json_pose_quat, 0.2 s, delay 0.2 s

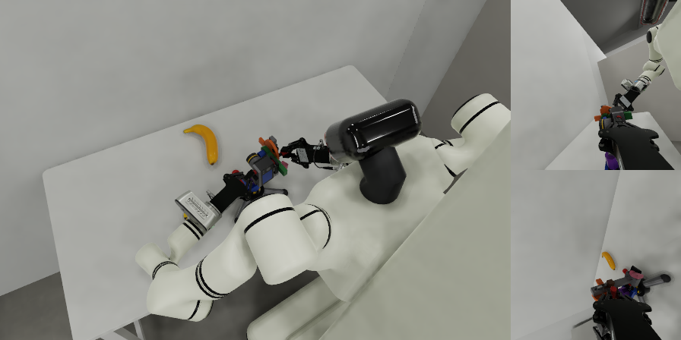R 308 -23 220, 72 55 -41, -42 -12 -90, 14. L 287 103 232, 32 -95 8, -92 -32 -24, 0. Camera -176 348 1035, 48 -27 -83, -49 -87 0
{"right": {"position": [0.308, -0.023, 0.220], "rotation": [0.503, -0.721, 0.433, -0.201], "gripper": 0.014}, "left": {"position": [0.287, 0.103, 0.232], "rotation": [0.354, 0.500, -0.461, 0.642], "gripper": 0.000}}

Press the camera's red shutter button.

{"right": {"position": [0.315, -0.025, 0.220], "rotation": [0.510, -0.735, 0.407, -0.183], "gripper": 0.000}, "left": {"position": [0.283, 0.111, 0.233], "rotation": [0.354, 0.521, -0.444, 0.638]}}
